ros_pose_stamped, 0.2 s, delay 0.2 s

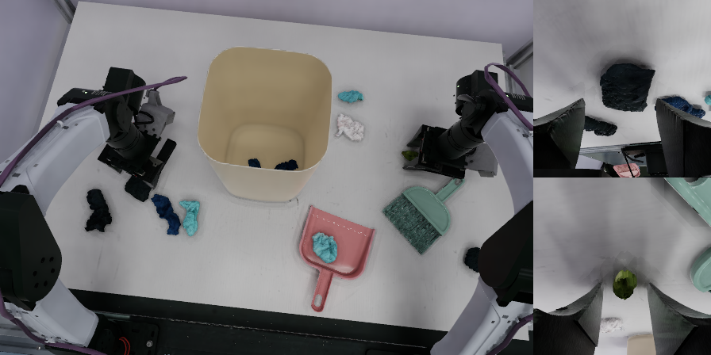R 450 -301 13, -1 0 -100, -99 17 1, 50. L 335 306 23, 0 0 -100, -32 -95 0, 82. Camera 153 16 746, 28 2 -96, 11 -99 2
right_pose: {position: {x: 0.4499, y: -0.3007, z: 0.0127}, orientation: {x: 0.644, y: -0.765, z: -0.002, w: 0.003}}
right_gripper: {position: 0.0499}
left_pose: {position: {x: 0.3352, y: 0.3064, z: 0.0225}, orientation: {x: -0.987, y: 0.161, z: 0.001, w: 0.000}}
left_gripper: {position: 0.0820}

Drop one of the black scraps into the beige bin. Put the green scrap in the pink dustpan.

right_pose: {position: {x: 0.4493, y: -0.3019, z: -0.0004}, orientation: {x: 0.644, y: -0.765, z: -0.004, w: 0.004}}
right_gripper: {position: 0.0334}
left_pose: {position: {x: 0.3327, y: 0.3039, z: 0.0059}, orientation: {x: -0.985, y: 0.171, z: 0.005, w: 0.001}}
left_gripper: {position: 0.0650}
